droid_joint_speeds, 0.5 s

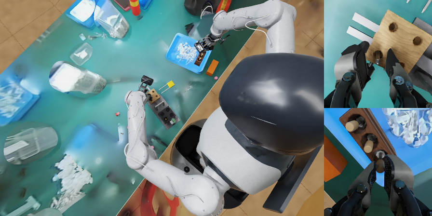R joints 28 -39 -82 -72 -31 -37 -8, 385 -466 89, 7 24 -97, 94 -34 -1, 10. L joints 24 -77 -6 -54 38 -30 -40, 484 10 59, 11 -41 -90, -96 -26 0, 21. Camera 215 203 1179, 12 -16 -98, -77 -63 1

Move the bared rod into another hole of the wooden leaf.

[-0.08, -0.02, 0.03, 0.05, 0.01, 0.02, -0.03, 1.00, 0.00, 0.00, 0.00, 0.00, 0.00, 0.01, 0.00, 1.00]
